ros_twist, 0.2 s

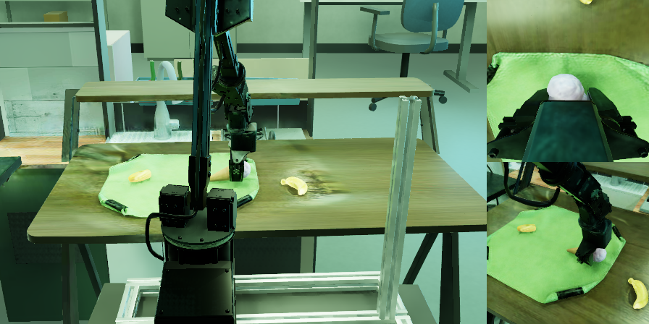R 329 -58 31, 28 -1 -96, -96 3 -28, 40. Camera -663 -38 445, 93 -3 -38, -3 -100 0

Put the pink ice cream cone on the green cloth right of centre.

twist: {linear: {x: -0.007, y: -0.001, z: 0.044}, angular: {x: -0.01, y: -0.03, z: 0.00}}
gripper: {position: 0.056}
